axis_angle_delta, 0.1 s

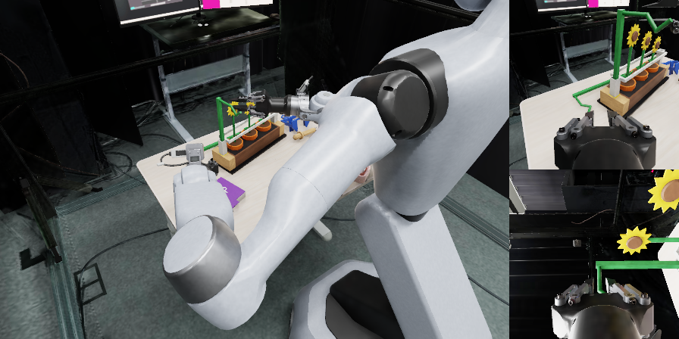R 543 170 290, 64 77 0, 0 -1 -100, 22. L 475 319 157, 75 -43 -51, -50 -87 0, 24. Camera -252 611 825, 62 -41 -67, -56 -83 -1

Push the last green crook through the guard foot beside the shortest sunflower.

right position: -1.4 -1.7 0.1; rotation: 0.78 0.18 -0.60 0.3; gripper: 2.3
left position: 2.9 -0.8 -1.9; rotation: -0.04 -0.07 1.00 5.4; gripper: 2.5
